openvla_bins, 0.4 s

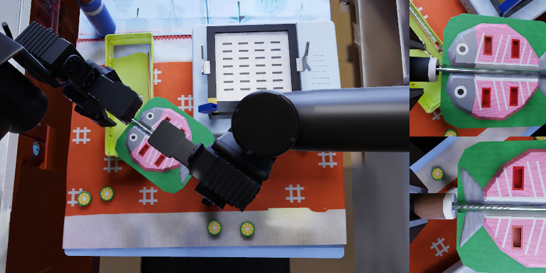R 30 91 664, 2 19 98, 58 -80 15, 30. L -176 -55 698, 23 32 92, -56 82 -14, 49. Camera 843, -2 -19 -98

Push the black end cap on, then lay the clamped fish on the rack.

128 128 128 128 128 128 0 124 125 119 127 129 124 119
